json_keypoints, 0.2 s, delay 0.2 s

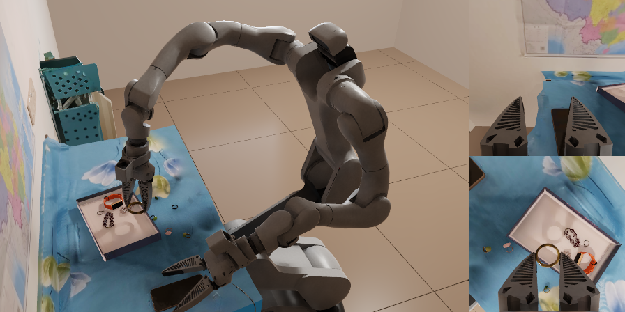R 450 -75 64, 13 4 -99, 75 -66 7, 61. L 423 336 95, 93 0 -38, 0 -100 0, 119. Base. Camera 525 1131 1060, -27 -78 -56, -95 33 0
{"right": {"points": [434.6, -79.6, 183.1, 419.6, -48.3, 61.4, 480.0, -101.6, 67.0]}, "left": {"points": [312.3, 335.4, 140.7, 423.8, 266.6, 95.4, 423.1, 405.4, 95.4]}, "base": [0.0, 0.0, 0.000]}

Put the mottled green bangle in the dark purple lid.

{"right": {"points": [448.5, -67.8, 178.1, 437.8, -37.5, 56.5, 493.6, -87.4, 62.3]}, "left": {"points": [312.4, 335.2, 141.0, 423.9, 266.6, 95.4, 423.0, 405.4, 95.6]}, "base": [-0.2, 0.0, 0.000]}
